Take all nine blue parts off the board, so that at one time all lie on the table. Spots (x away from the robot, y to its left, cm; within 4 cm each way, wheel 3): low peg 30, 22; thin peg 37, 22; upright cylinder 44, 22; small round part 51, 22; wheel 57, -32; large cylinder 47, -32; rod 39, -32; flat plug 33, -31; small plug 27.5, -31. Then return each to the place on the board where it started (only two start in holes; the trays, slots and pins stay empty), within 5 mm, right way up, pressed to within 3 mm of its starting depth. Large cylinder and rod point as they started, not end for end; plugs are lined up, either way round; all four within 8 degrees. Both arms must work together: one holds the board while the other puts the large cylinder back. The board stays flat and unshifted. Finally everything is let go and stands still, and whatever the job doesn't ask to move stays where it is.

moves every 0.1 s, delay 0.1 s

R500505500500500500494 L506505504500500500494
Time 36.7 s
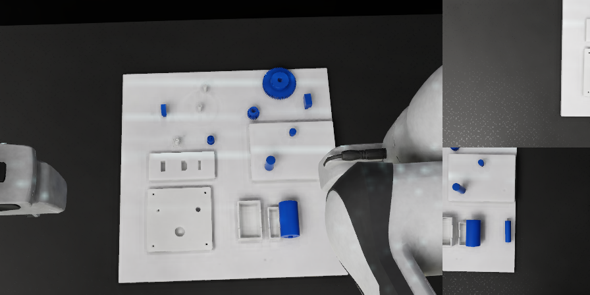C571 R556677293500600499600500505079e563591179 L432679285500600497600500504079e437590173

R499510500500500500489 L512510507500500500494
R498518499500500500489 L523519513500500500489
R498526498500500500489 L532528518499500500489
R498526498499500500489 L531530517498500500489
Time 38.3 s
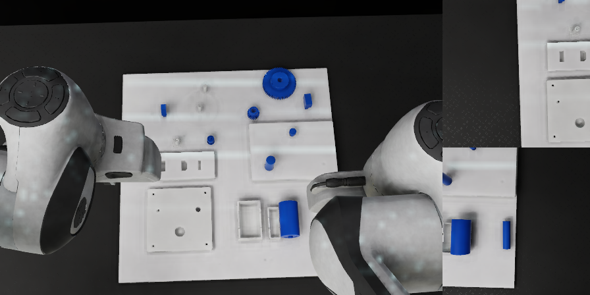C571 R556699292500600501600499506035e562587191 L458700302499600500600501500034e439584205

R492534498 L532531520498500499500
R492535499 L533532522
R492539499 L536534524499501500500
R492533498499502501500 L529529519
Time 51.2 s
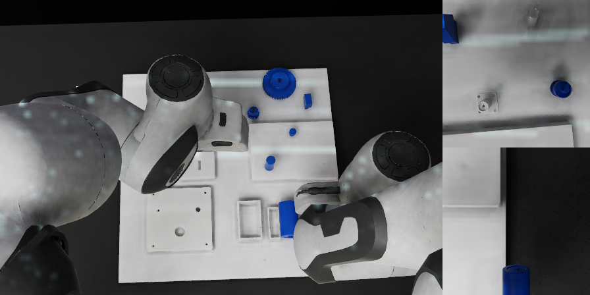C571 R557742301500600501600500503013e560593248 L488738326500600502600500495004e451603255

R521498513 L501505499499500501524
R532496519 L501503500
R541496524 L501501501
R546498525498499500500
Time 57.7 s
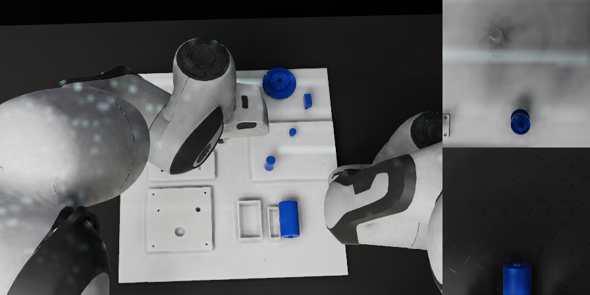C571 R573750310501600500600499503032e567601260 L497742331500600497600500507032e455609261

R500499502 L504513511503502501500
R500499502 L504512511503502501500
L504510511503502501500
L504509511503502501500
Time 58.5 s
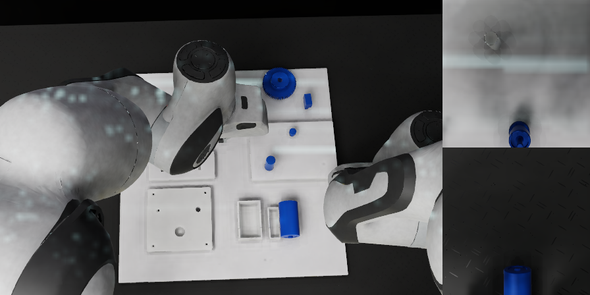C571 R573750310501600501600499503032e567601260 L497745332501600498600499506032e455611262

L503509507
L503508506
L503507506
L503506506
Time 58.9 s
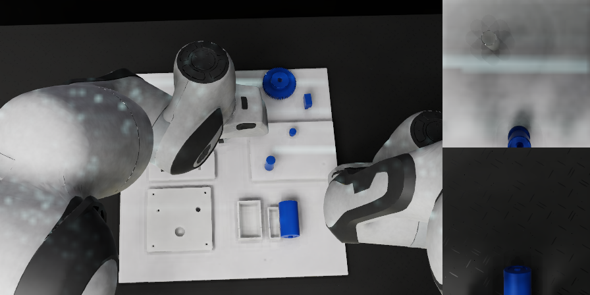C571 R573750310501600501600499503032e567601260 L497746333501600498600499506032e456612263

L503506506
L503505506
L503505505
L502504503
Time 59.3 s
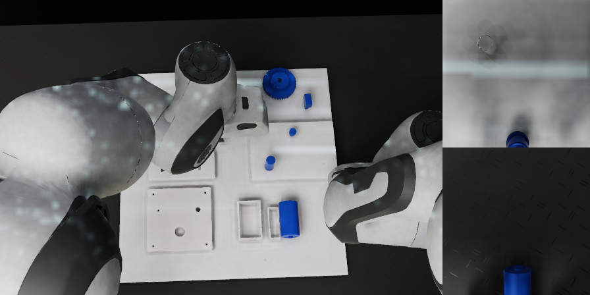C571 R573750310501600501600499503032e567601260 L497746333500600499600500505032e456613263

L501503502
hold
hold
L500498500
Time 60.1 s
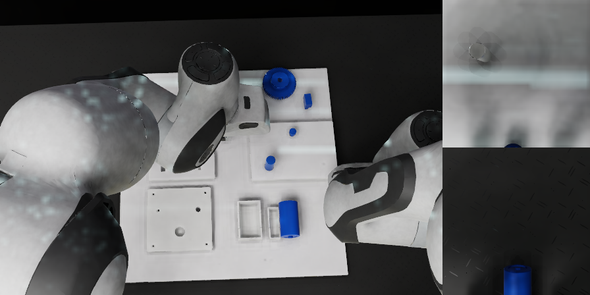C571 R573750310501600500600499503032e567601260 L498748335500600500600500506032e457614264

L500498499
L500498499
L500498499
L500498499
L500498499
L500498499
L500498499
L500498499
L500498499
L500498499
L499498498
L499499498
L499500498
L499500498
L499500498
L499500498500500500494
L499500498500500500494
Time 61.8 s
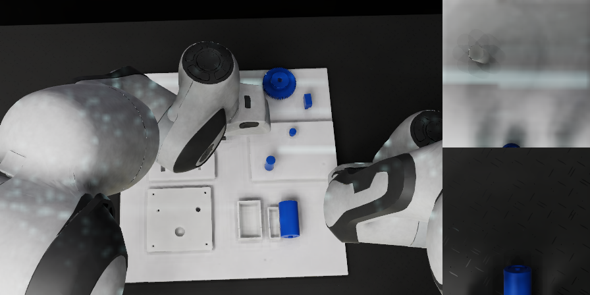C571 R573750310501600500600499503032e567601260 L498747335500600500600500506030e457614264

L499500498500500500489
L499500499500500500489
L499499500500500500494
L500499500500500500494
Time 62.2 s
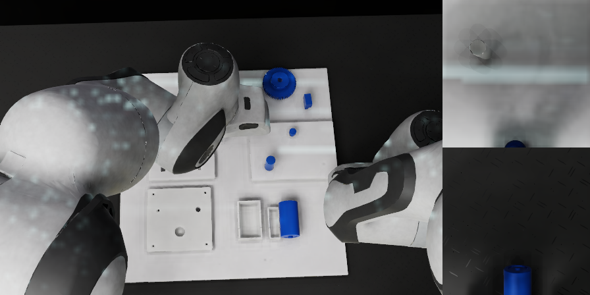C571 R573750310501600500600499503032e567601260 L498747334500600500600500506012e457614264

L500500500500500500493
L500500500500500500494
L500500500500500500495
L500500500500500500495
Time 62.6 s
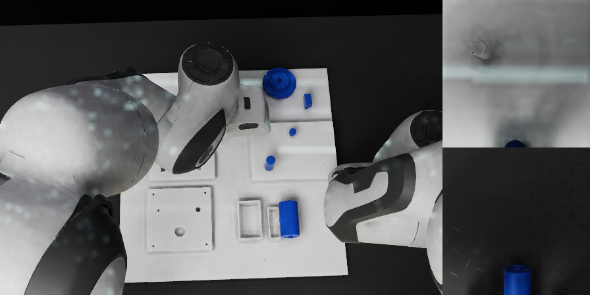C571 R573750310501600500600499503032e567601260 L498747334500600500600500506011e457614264

L500500500500500500504
hold
hold
hold
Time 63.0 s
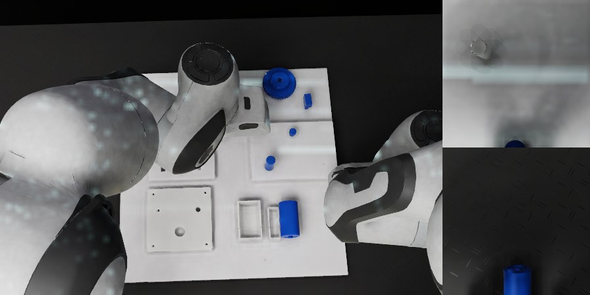C571 R573750310501600500600499503032e567601260 L498747334500600500600500506011e457614264

R500500499500500500518 L499491500
R500500499500500500518 L498482499
R500500499500500500512 L488476491
L478472481
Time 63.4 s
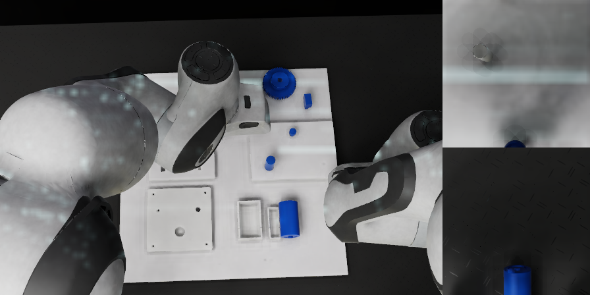C571 R573750310501600500600499503051e567601260 L498745334500600501600500505011e457612263

L476477479
L469484474
L466490471
L463495468
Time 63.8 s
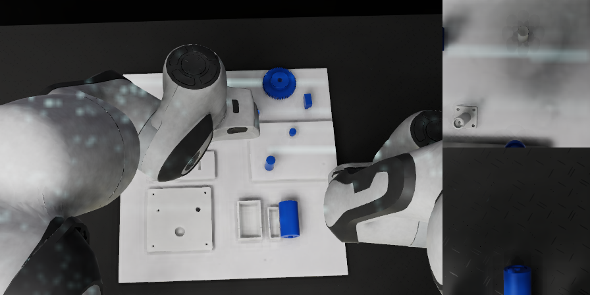C571 R573750310501600500600499503051e567601260 L491739329498600500600502507011e453606257

L471498475
L470498475500502498500
L469498475501503498500
L466498472501503498500
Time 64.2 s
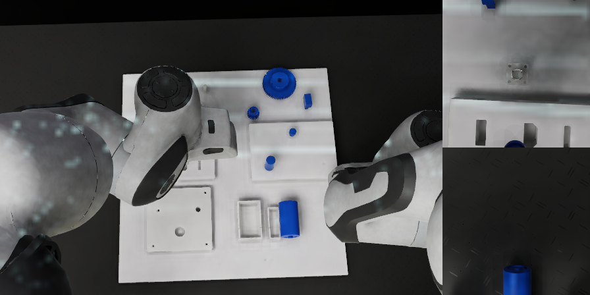C571 R573750310501600500600499503051e567601260 L482739320498600499600502507011e450601253

L472497478501502498500
L469496477
L468495476
L464496473501502498500
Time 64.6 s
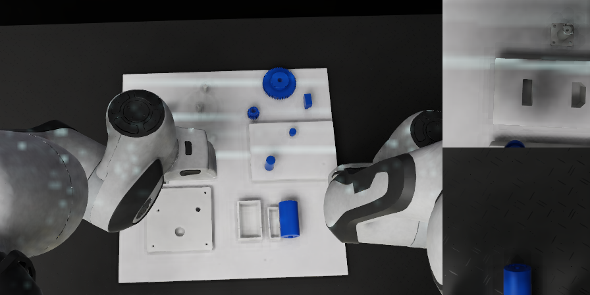C571 R573750310501600500600499503051e567601260 L474739312498600499600502507011e447598249

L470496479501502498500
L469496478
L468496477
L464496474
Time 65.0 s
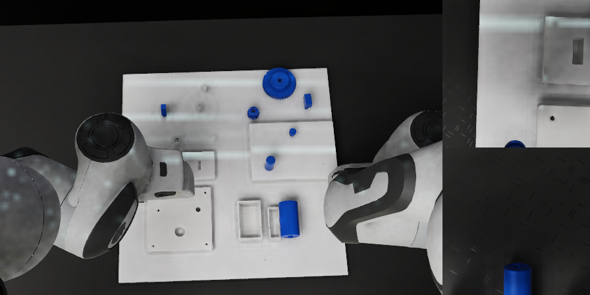C571 R573750310501600500600499503051e567601260 L465739303498600498600502506011e443595244

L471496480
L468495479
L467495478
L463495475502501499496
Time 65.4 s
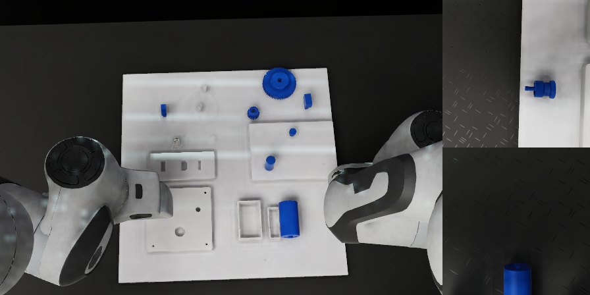C571 R573749310501600500600499503051e567601260 L457739295499600498600501506002e441592240

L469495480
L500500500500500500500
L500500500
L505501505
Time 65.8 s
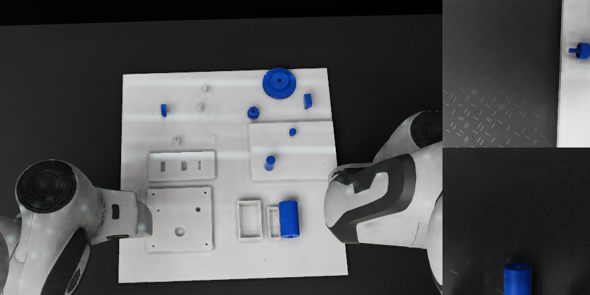C571 R573749310501600500600499503051e567601260 L450739289499600498600501506000e439590236

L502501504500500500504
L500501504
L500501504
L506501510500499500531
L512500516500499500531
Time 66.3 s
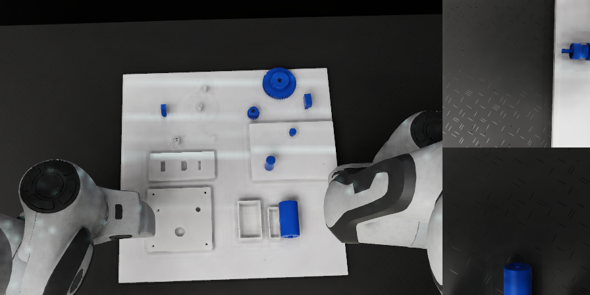C571 R573749310501600500600499503051e567601260 L451739289499600498600501505004e439590236

L517500522500494500524
L520500525499489500500
L518502523499483500500
L515504520499479500500
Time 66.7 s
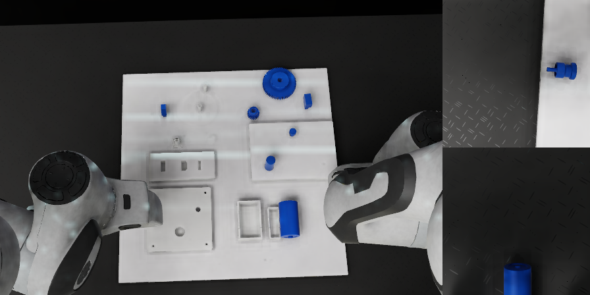C571 R573749310501600500600499503051e567600260 L455737293498600500599502511032e440590236

R500496500 L512507516498476499500
R500491500 L509509514498474499500
R496485498 L508509513498474499500
R492481495 L507509514498473500500
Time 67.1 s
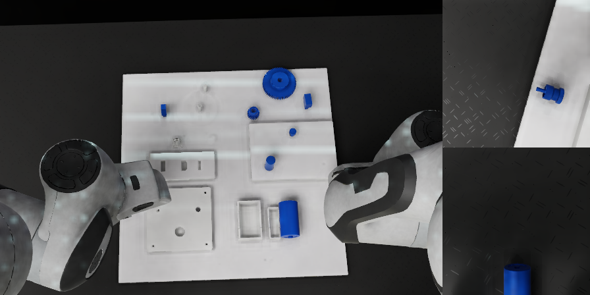C571 R573749310501600501600499503051e566600259 L458736296499600500594501534032e442591237

R482481490 L507509513498473500500
R474482486 L508508514498473500500
R465484482 L508508513498474499500
R460485479 L508508513499474499500
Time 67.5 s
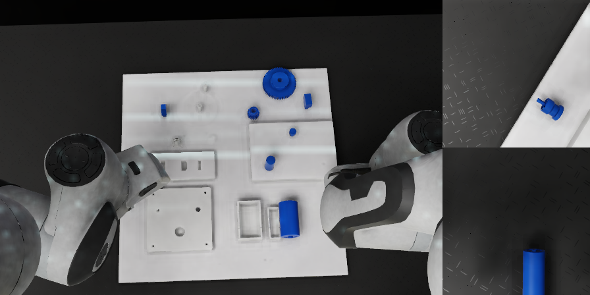C571 R569744308501600501600499504051e564596254 L459736298499600500582501558032e443591237

R458486477 L507508513499474499500
R457485477499503500500 L507509513499473500500
R458485477499503500500 L507509513499473500500
R458485478499503500500 L508509514498473500500
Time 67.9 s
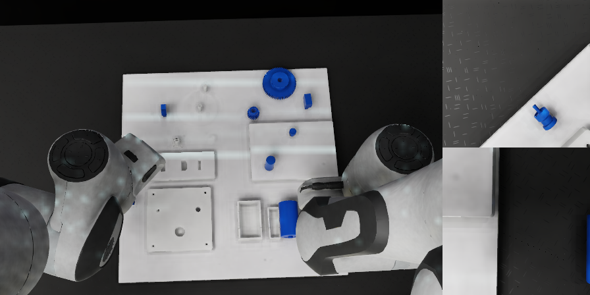C571 R557741302501600501600499504051e559593248 L461736299500600501564500577032e444591238

R459485478 L508509514498474500500
R460485479 L508508514498474500500
R471488484 L506508512499481500500
R473489486 L506508512499482500500
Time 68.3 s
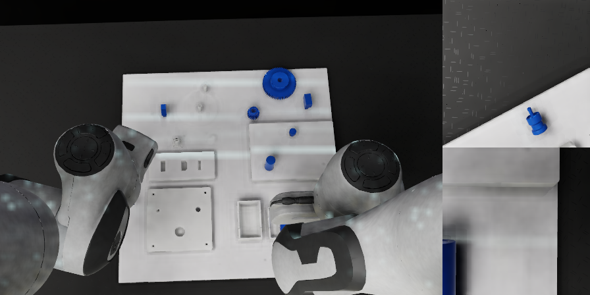C571 R546737295500600501600500503051e556590241 L462736301500600501542499591032e446592238

R476490488 L505508511499482500500
R478491489 L505508512499483500500
R479492490 L505509512499484500500
R481493491 L506509512498485500500
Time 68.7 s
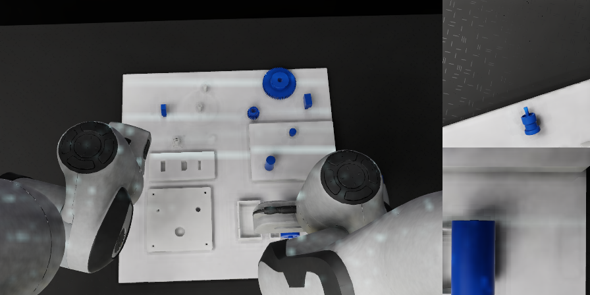C571 R539735291500600501600500503051e554588236 L463736302500600501526499597032e447592239

R484494492 L506509512498486500500
R486494493 L505509511498487500500
R489495495 L504508510499490500500
R490495495 L505508511499489500500
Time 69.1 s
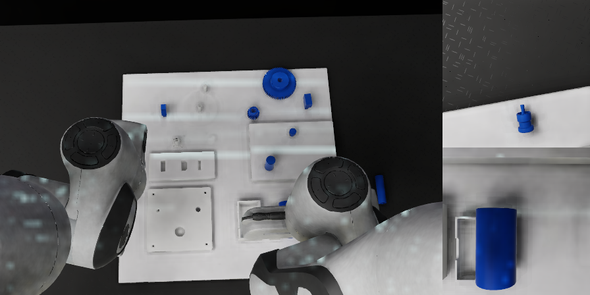C571 R536734289500600501600500503051e554588234 L464736303500600501513499599032e448593239

R489495495 L506508512499488500500
R488495495 L507508513499486500500
R488495495499503500500 L507508513498487500500
R490496496 L505509511498491500500
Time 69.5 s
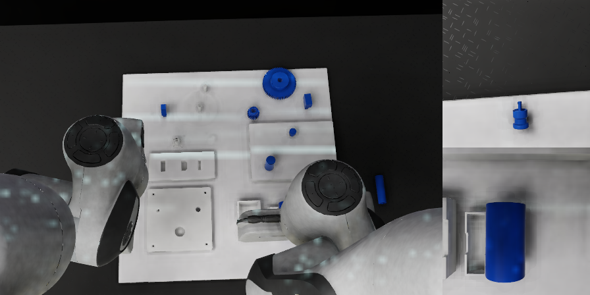C571 R534733288500600501600500503051e553587233 L465735304500600502502498600032e449593239

R493497497 L504509510498495500500
R495497498 L502509509499497500500
R496497499 L502509508
R496497499 L502509508
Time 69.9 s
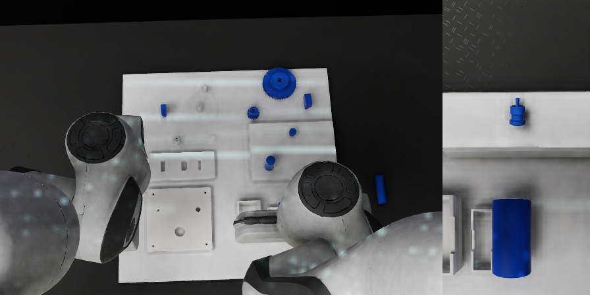C571 R533733288500600500600500502051e553587232 L466735305500600501497499600032e449593240

R496497499 L502508508
R496497500 L502508507
R497498500 L501506505
R498499501 L501504503
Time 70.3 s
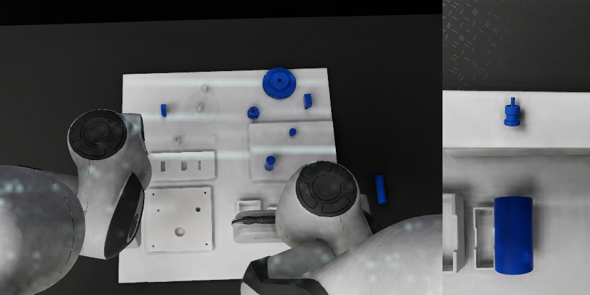C571 R532732287500600500600500501051e553587231 L466737306500600501495499600032e450594241

hold
hold
L499497499
L499497499
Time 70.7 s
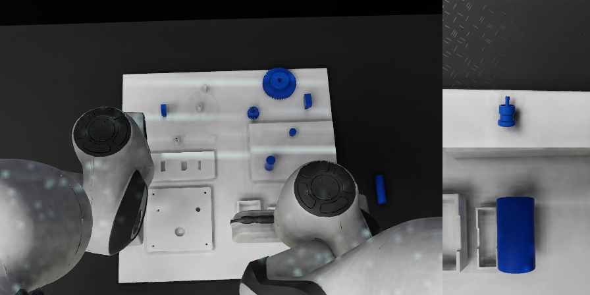C571 R532732287500600500600500501051e553587230 L466738307500600500495500600032e452595243

L499497498
L499497498
L499497498
L499497498
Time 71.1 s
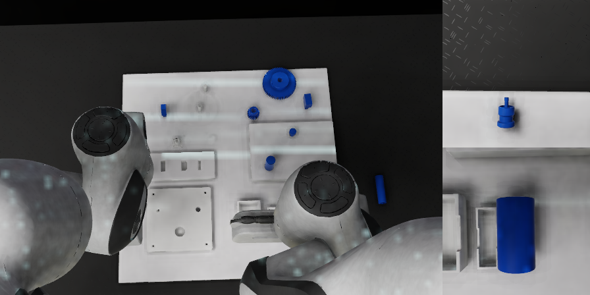C571 R532732287500600500600500501051e553587230 L466738307500600500496500600032e451595243

L499497498
L499497498
L499497498
L499497498
L499497498
L499498498
L499499498
hold
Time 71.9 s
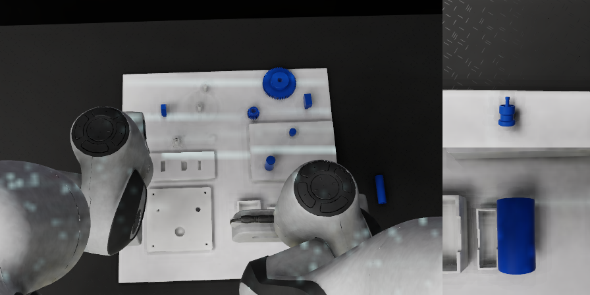C571 R532732287500600500600500501051e553587230 L466738307500600501496499600032e451595242

hold
hold
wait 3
R501506507 L495508500500501500500
R501510514 L490515499
